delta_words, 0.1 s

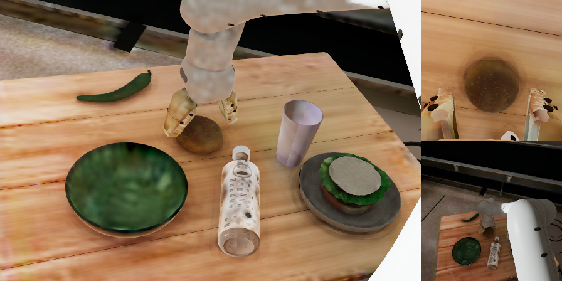R 69 673 783, 0 100 0, 88 0 47, 110. Camera 704, 9 67 74, 99 -13 0

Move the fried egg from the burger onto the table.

R up 11 tipaway 0 close 1
